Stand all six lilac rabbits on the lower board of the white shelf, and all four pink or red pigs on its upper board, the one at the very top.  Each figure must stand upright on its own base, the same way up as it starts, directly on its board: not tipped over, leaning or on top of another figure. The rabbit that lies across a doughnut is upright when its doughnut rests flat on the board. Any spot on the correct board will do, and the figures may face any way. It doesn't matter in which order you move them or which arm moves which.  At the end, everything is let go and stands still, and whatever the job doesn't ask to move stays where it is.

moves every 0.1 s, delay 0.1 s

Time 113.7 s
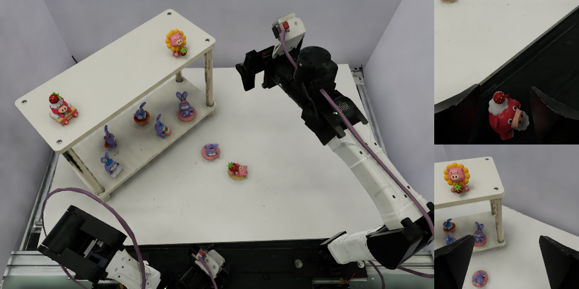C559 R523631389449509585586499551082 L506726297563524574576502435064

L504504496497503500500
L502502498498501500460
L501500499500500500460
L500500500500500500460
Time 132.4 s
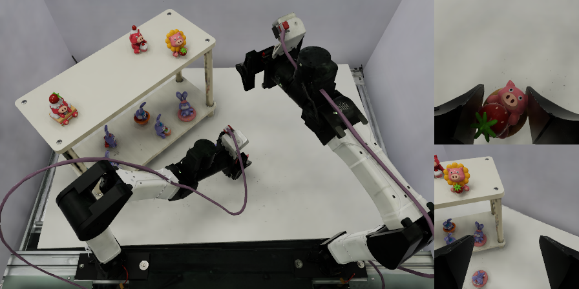C559 R523631389449509585586499551082 L523706366578526556558500419054

hold
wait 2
L495485509501498500490
L489471517501496500490
L481452525501493500490
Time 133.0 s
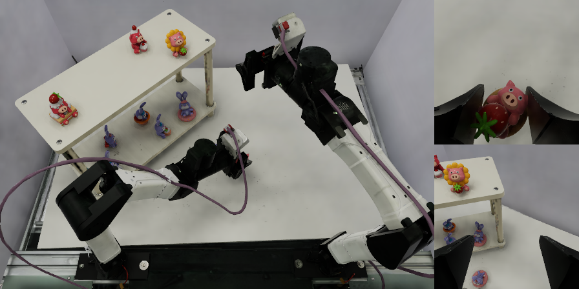C559 R523631389449509585586499551082 L524705367578526557558500419054

L473440530501490500490
L467440527499489501490
L464447523497489503490
L460456517494488505490
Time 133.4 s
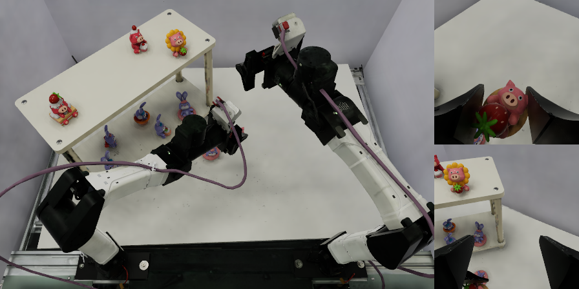C559 R523631389449509585586499551082 L517681377574517565566501425054

L457460513492487506490
L454461508492487506490
L452460504492486506490
L448462500492485506490
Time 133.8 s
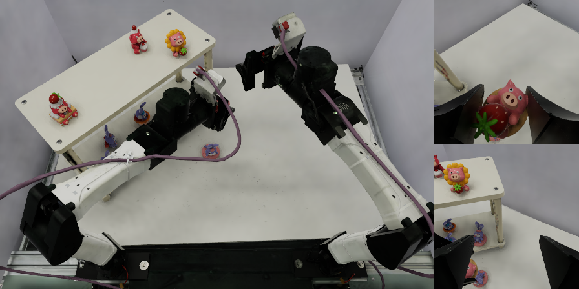C559 R523631389449509585586499551082 L506660382565517574575501434054

L447464497492485506490
L443469495492485506490
L440472494492484506490
L436477495492484505490
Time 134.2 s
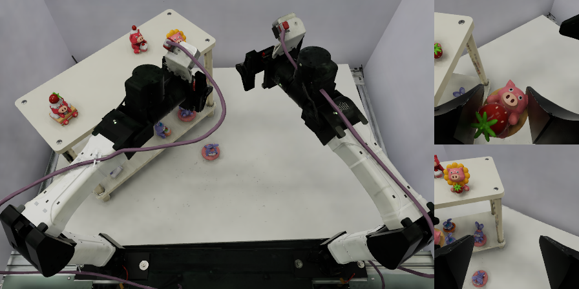C559 R523631389449509585586499551082 L490641382554517582584501445054

L433480495492484505490
L431486497493483505490
L431491499493484505490
L441500504493486505490
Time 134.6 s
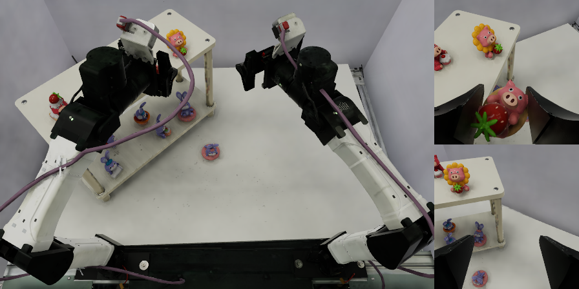C559 R523631389449509585586499551082 L469627381538517591592501461054

L450506509493488505490
L472517520493493505490
L488525530492496505490
L505534544493500505490
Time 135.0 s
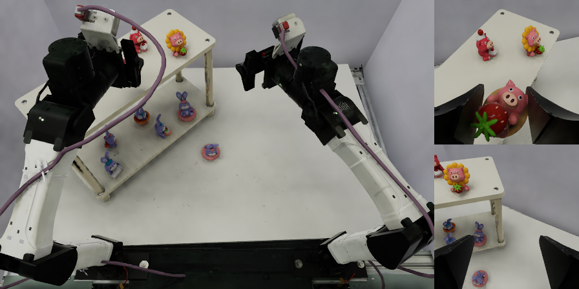C559 R523631389449509585586499551082 L452623383522518596597501477054

L512539554494501504490
L513538551496502504490
L511534545499502503490
L508530532500502502490
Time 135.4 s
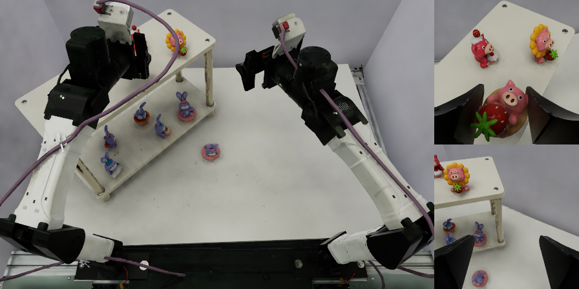C559 R523631389449509585586499551082 L455632395521525595597501478054

L506528524
L505525518
L504522515
L503522512499502503490
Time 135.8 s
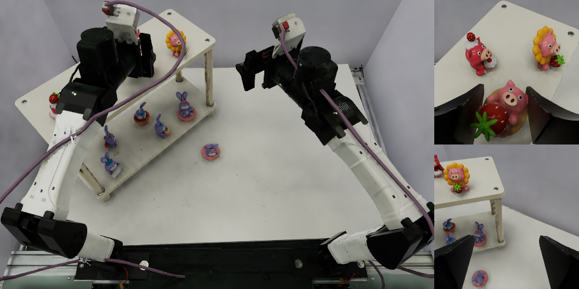C559 R523631389449509585586499551082 L456636399521523595597501478054

L503522511499502503490
L503521510498502503490
L502518508498502503490
L502515507498502503490
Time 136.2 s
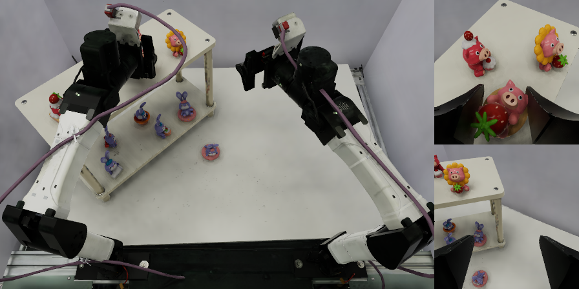C559 R523631389449509585586499551082 L456638401521523595597501478054

L502515507498502503490
L502515507498502503490
L502515507498502502490
L501514506498501502490
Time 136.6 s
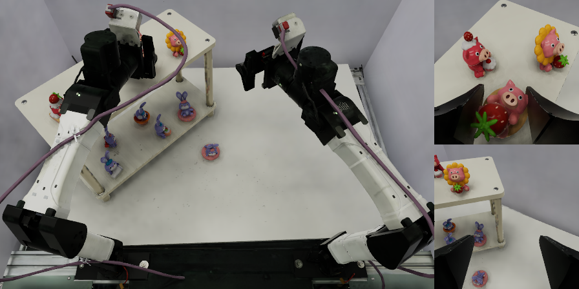C559 R523631389449509585586499551082 L456638401522523595597502477054

L501510504
L501504502
hold
hold
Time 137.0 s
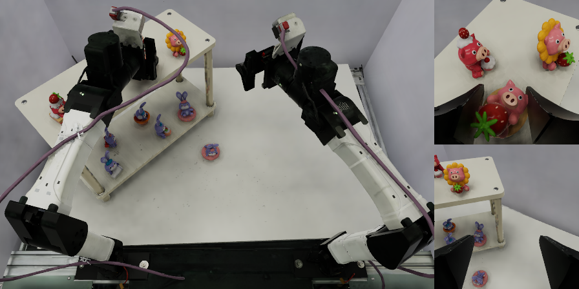C559 R523631389449509585586499551082 L456641403522524595597504477054

L501501500499500500530
L501501500499500500530
L500501500499500500529
L500501499
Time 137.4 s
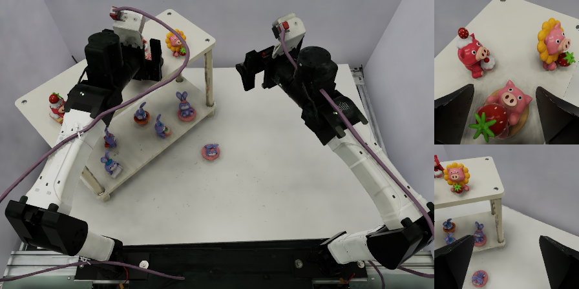C559 R523631389449509585586499551082 L456641403522524594597504477082

hold
hold
hold
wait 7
L500498499
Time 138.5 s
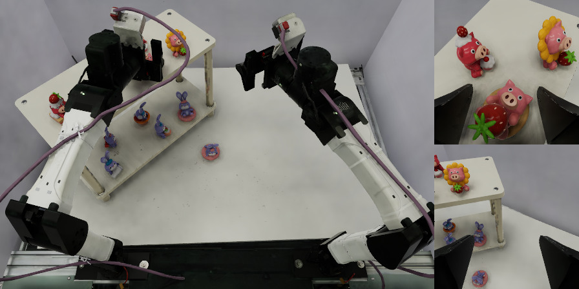C559 R523631389449509585586499551082 L456642403522525594597504476083

L500498499
L500497499
L500497500
L501497500
R496514499500498500500 L498491491
R491528498500497500500 L496485482
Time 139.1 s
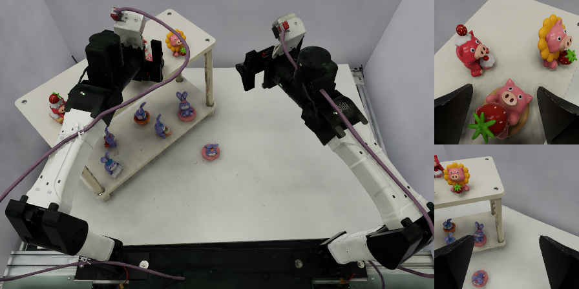C559 R523631389449509585586499551082 L456642403522526594597504476083

R486548495500494500500 L492474466
R482556491501492501500 L488463453
R479554488503491502500 L487460442
R477548485505490504500 L488464436501501500500
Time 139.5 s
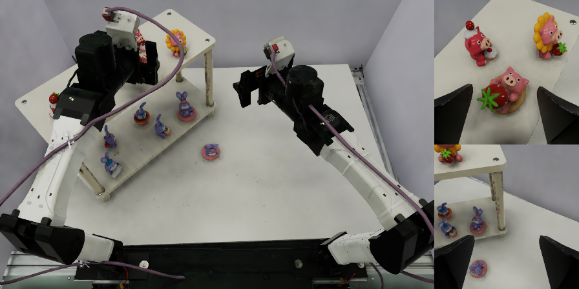C559 R521651389447516583584500554082 L454635394522525594597504476083

R476543484507489505500 L495480432499504500500
R478543484508489506500 L502493431496506501500
R479543483508490506500 L508503433494509501500
R479543482508489506500 L510509437493510501500
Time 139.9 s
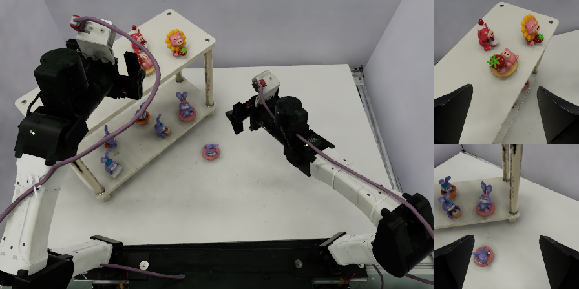C559 R517673385440518578580501560082 L452623373525519595596504473083

R479544481508489506500 L506513447493508502500
R480550482507489505500 L504515454493508501500
R481550482506490504500 L503515464493506501500
R481545482506490504500 L502516472494505501500
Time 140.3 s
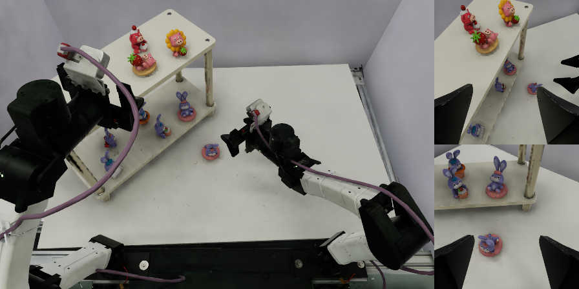C559 R513693379434517573574501567082 L454621354534520592593504464083

R480534486507491505500 L504516485494504501500
R481527490508491505500 L503513494495502501500
R481517495508492505500 L504515504494500501500
R482511499508493505500 L504514506494500501500
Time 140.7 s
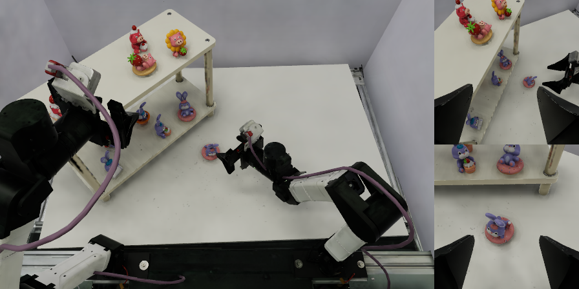C559 R509710375429517568569502572082 L453621346538519591592503461083

R486500499507495505500 L504513507495500501500
R489494498506496504500 L504512507495500501500
R492490497505497503500 L504510506496500501500
R494491496504497502500 L503508504497500501500
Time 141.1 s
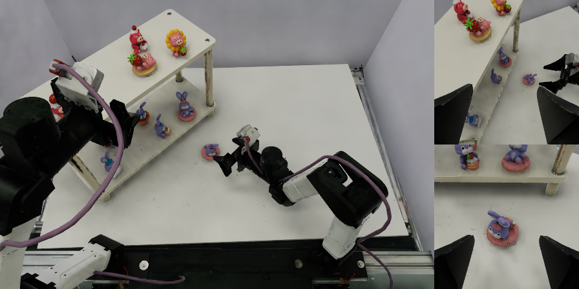C559 R507713376426512566567501574082 L453623347538522590592503461083

R494495496503497501500 L502505502
R495496496502497501500 L500502500
R496497496
R498500497
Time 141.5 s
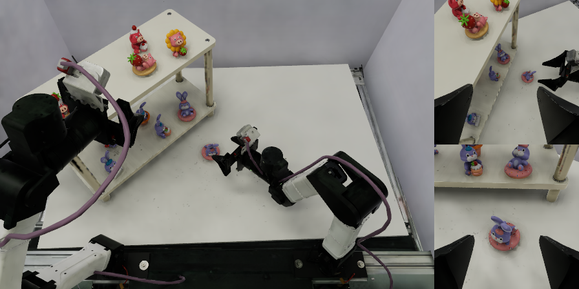C559 R506711375425510565566501575082 L455625348538525589592502460083

R499501498 L499498499
R500502499 L499498499
R501503499 L499498499
R501503500 L499498499
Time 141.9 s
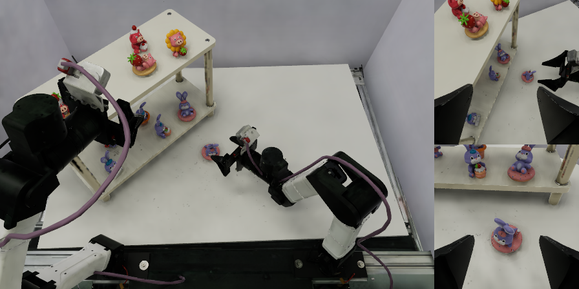C559 R505710375424508565565500576082 L454625348538525589592502460083

R501503500
R501503500
R501503500
R501503500
R501503500
R501502500
hold
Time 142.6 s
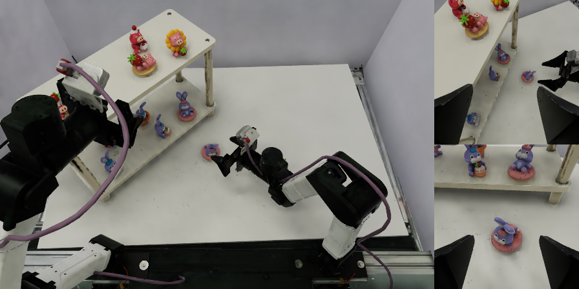C559 R505711375424509565565500576082 L454625348538524589592502460083

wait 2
R492509507
R484517514
R475524521501499500500
R467517527503499502500
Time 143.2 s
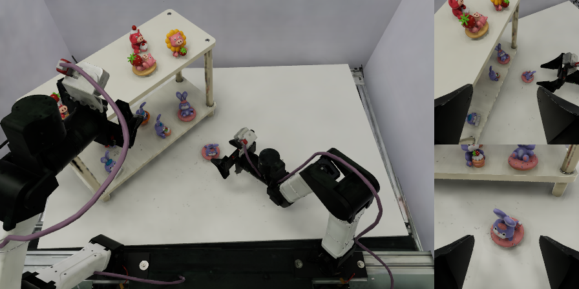C559 R504718375424514564564501576082 L454625348538524589592502460083

R473499525506499505500
R475493523507500505500
R478492522507501505500
R478493521506501505500
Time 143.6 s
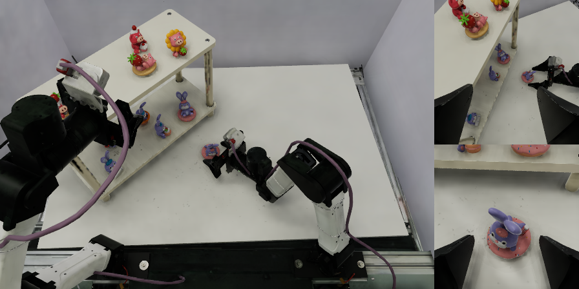C559 R497726380423515562563502578082 L454625348538524589592502460083

R481496518505501504500
R488492514505502504500
R492486512505502504500
R494483511505502504500
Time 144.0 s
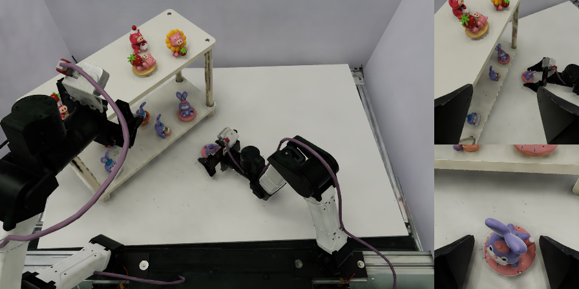C559 R493729383423514562562501578082 L454625348538524589592502460083

R494482510505502504500
R494482510505502504500
R494482510505502504500
R495485508504502503500
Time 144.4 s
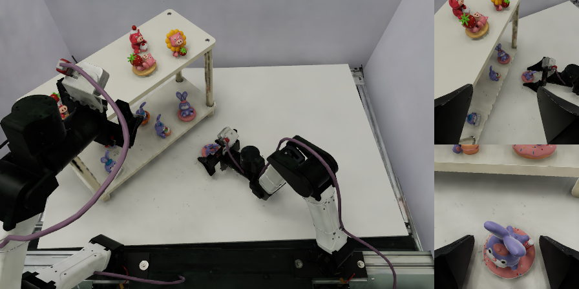C559 R492727384423512563563501578082 L454625348538524589592502460083

R497491505502501502500
R499496502501500501460
R499498501500500500460
R500498500500500500460
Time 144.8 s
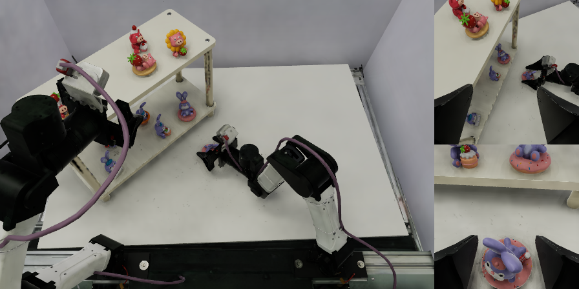C559 R492725385423509563564500577059 L454625348538524589592502460083

R500499500500500500460
R500500500500500500460
R500500500500500500460
R500489499
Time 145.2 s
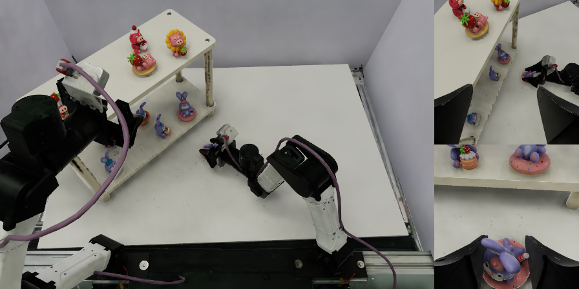C559 R492725385423509564564500577046 L454625348538524589592502460083

R501479499
R501461498
R502444498
R502439498
R502444497
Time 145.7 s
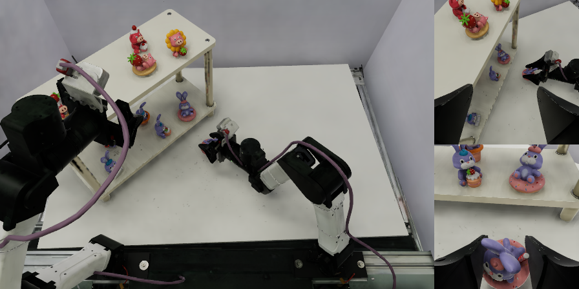C559 R491713386423507564564500577046 L454625348538524589592502460083

R502471498497500497490
R502494498495500496490
R503510498495500495490
R502513498495500496490
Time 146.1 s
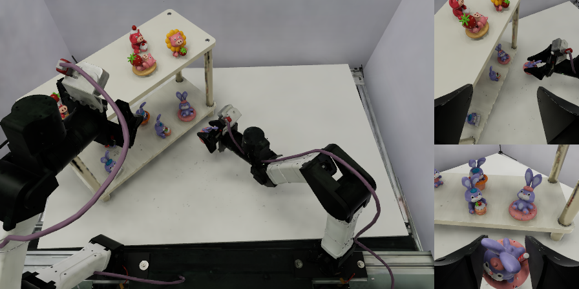C559 R491700385423505564564499577046 L454625348538524589592502460083

R502507499497500498490
R501504499
R501502499
hold
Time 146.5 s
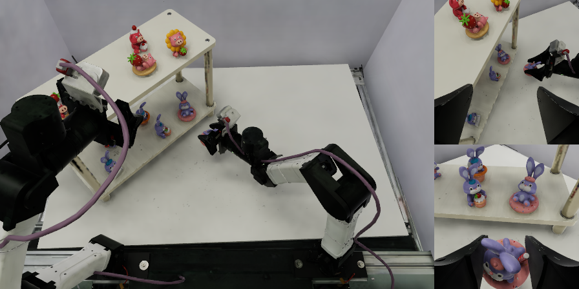C559 R492703385423509564564500577046 L454625348538524589592502460083

hold
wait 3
R484497496500498500490
R468494492500496500490
R447491486501494500490
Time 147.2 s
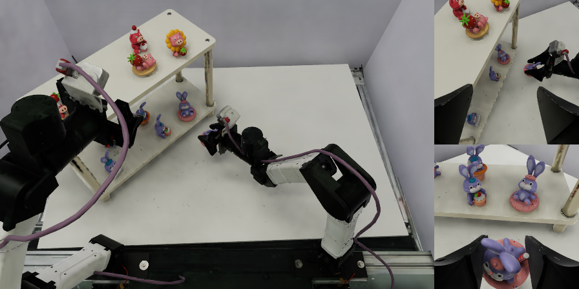C559 R491703385423509563563500577046 L454625348538524589592502460083

R433492482501492501490
R431502476499493499490
R434510472497494497490
R439513476497496497490
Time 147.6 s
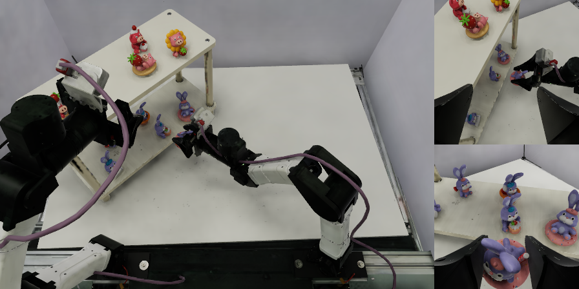C559 R470696377416504555555499584046 L454625348538524589592502460083

R440511481498497498490
R447516495498499498490
R454522506497500498490
R458524519497501497490
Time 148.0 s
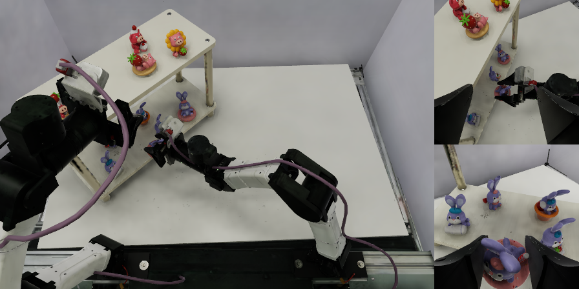C559 R451696370413504549549498587046 L454625348538524589592502460083

R457525525497501497490
R462525526497502498490
R468527522497501498490
R480530514497501497490
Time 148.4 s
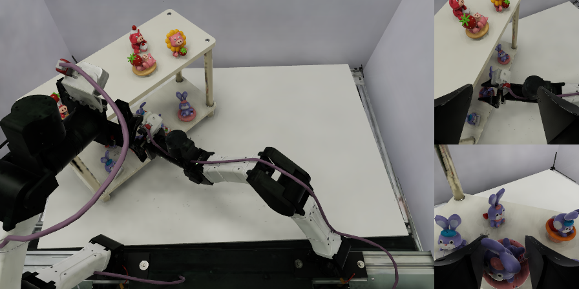C559 R437699376413503549549498587046 L454625348538524589592502460083

R487530510497501497490
R493526506497501498490
R495520504
R497517503
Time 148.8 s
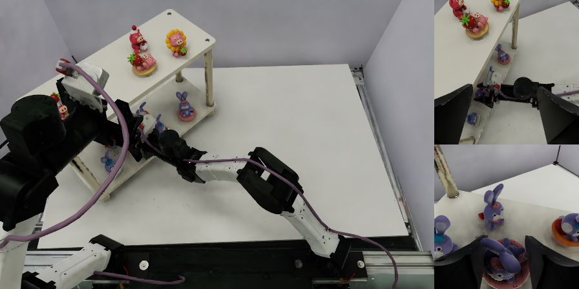C559 R433704378413506549549498587046 L454625348538524589592502460083

R497514503
R497512503
R497511503
R498509503
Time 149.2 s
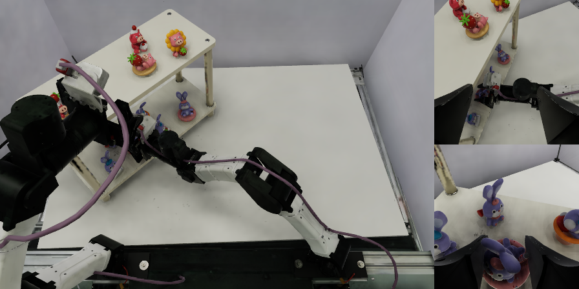C559 R433706378413507549549499587046 L454625348538524589592502460083

R498508503
R498507502
R499504502
hold
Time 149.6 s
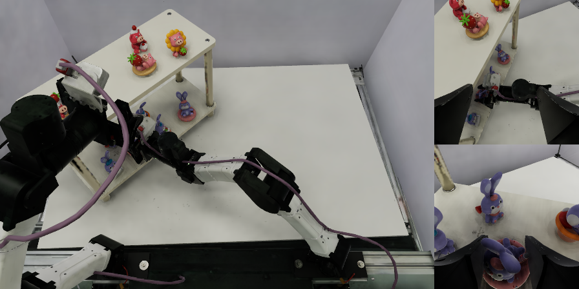C559 R432709379413508549549499587046 L454625348538524589592502460083

R499496501
R499496500
R500497500
hold
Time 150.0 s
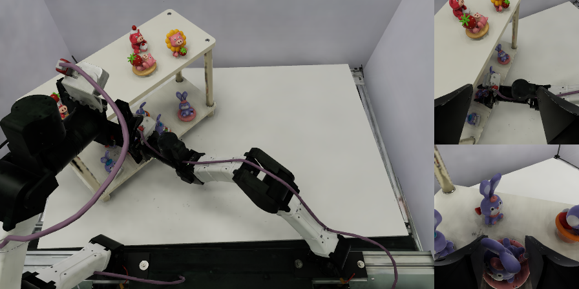C559 R432708379413507550550500587046 L454625348538524589592502460083

hold
hold
R500501500500500499527
R500501500500500499527
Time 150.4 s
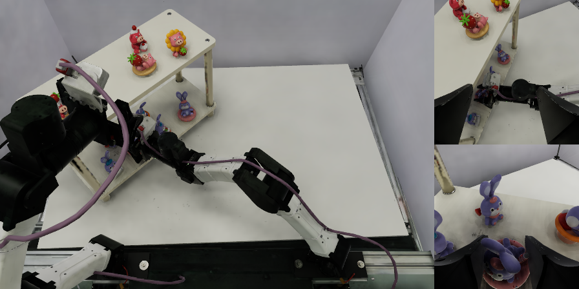C559 R432708379413507550550500587046 L454625348538524589592502460083

R500501500500500499527
hold
hold
hold
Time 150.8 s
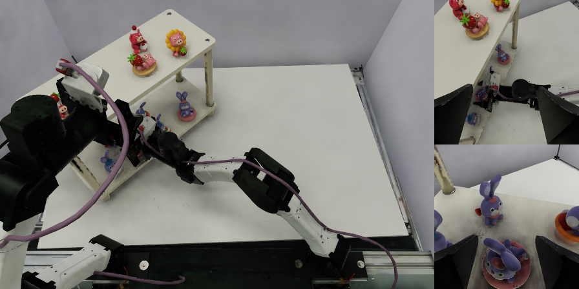C559 R432708379413506550550500587073 L454625348538524589592502460083

R508495495
R516490490
R529481482
R540467476
R538455473502500503500
R532450472503499505500
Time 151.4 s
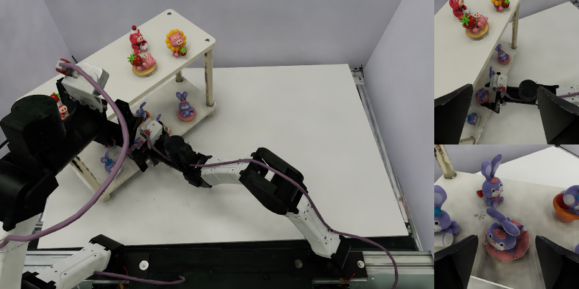C559 R441706374414512549550500587073 L454625348538524589592502460083

R528464474503499504500
R529484476
R537499476500500500510
R545504476500500499510
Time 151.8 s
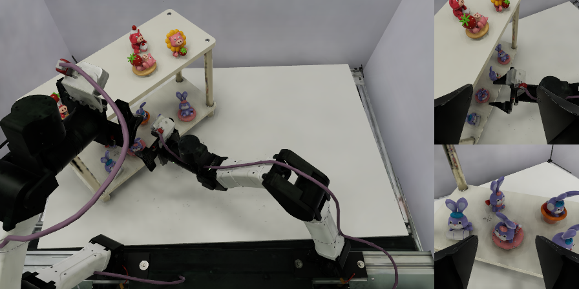C559 R449697369414507550550500587074 L454625348538524589592502460083

R549501475500500500507
R546493476
R537489479502500503500
R532492482502500503500
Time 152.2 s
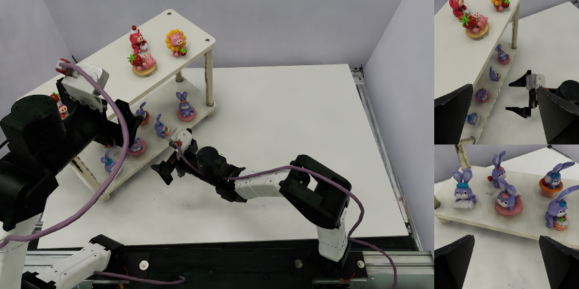C559 R462700361414510550550500587082 L454625348538524589592502460083

R521496489
R515500493
R509500496
R508501497
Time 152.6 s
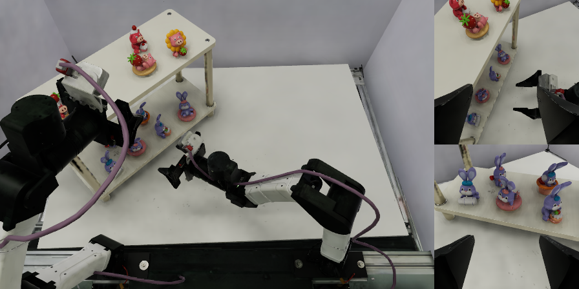C559 R466698359414508550550500587082 L454625348538524589592502460083

R508502497
R508502497
R507501497
R505498499
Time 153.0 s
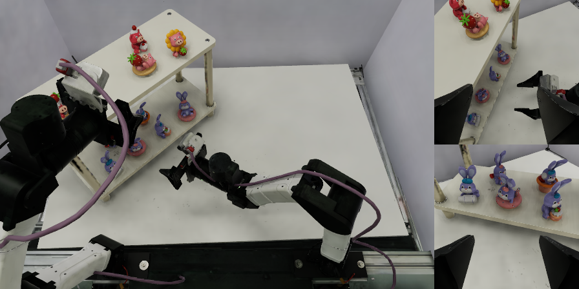C559 R467699358414508550550500587082 L454625348538524589592502460083

R502497500
hold
R501502501
R501502501
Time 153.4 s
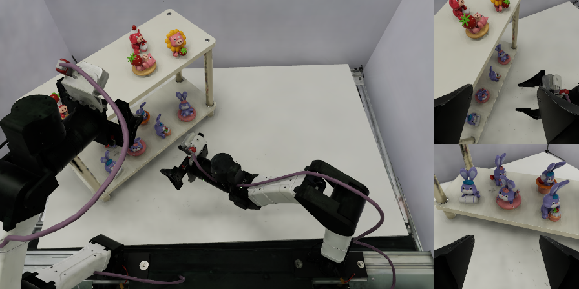C559 R468698358414507550550500587082 L454625348538524589592502460083

R501503501
R500502501
hold
R500502499
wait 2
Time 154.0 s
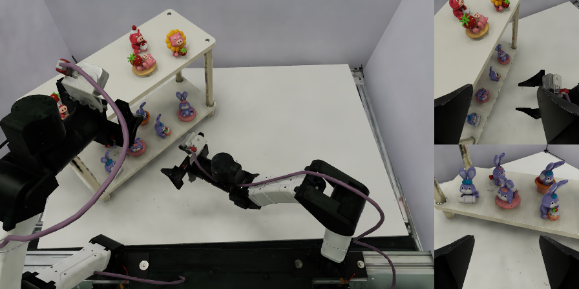C559 R468698358414507550550500586082 L454625348538524589592502460083

hold
hold
hold
hold
